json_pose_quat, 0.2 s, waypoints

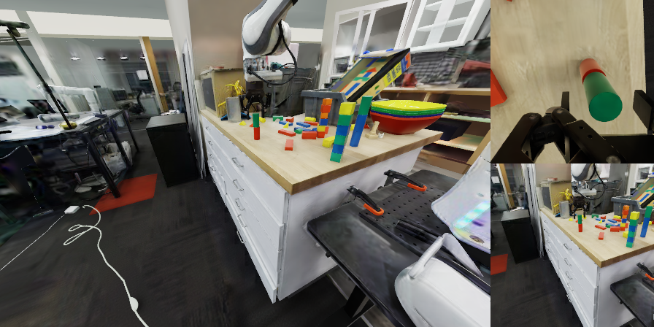R 627 208 103, 0 0 -100, 17 98 0, 66. Camera -9 538 250, 82 -34 -47, -41 -91 -6
{"arm": {"position": [0.627, 0.208, 0.103], "rotation": [0.002, 0.088, 0.996, 0.000], "gripper": 0.066}}

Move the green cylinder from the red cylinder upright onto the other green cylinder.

{"arm": {"position": [0.621, 0.207, 0.103], "rotation": [-0.001, 0.086, 0.996, 0.000], "gripper": 0.062}}
